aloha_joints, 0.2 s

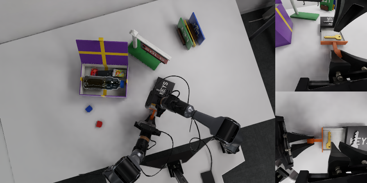R joints 43 107 -73 3 48 -10, 279 -16 54, 10 15 -98, 79 -62 -1, 19. L joints -64 104 -17 -29 -50 4, 216 42 18, 65 -50 -57, -61 -79 0, 18. Camera 223 105 1470, 10 -2 -99, -27 -96 -1
[-1.122, 1.812, -0.290, -0.505, -0.868, 0.073, 0.18, 0.756, 1.862, -1.270, 0.057, 0.838, -0.173, 0.19]

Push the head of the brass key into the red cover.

[-1.122, 1.812, -0.290, -0.505, -0.868, 0.073, 0.06, 0.781, 1.844, -1.233, 0.050, 0.794, -0.146, 0.19]
